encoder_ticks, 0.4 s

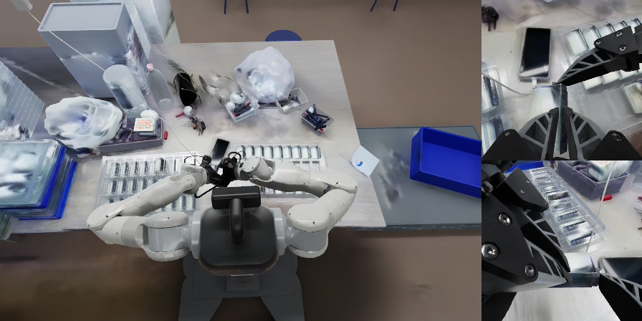R joints -43 -48 14 -120 59 41 -6, 330 95 141, 25 72 -64, 94 -35 -3, 78. L joints 63 -28 -41 -140 -113 39 66, 330 107 154, 47 -26 -84, -35 -93 9, 6. Camera -164 -14 1232, 46 0 -89, -3 -100 -2
1564,1503,2213,681,2718,2515,1984,78,2768,1731,1581,455,767,2495,2799,6

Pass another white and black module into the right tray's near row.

1574,1505,2206,684,2723,2514,1984,32,2766,1731,1583,455,766,2494,2799,0
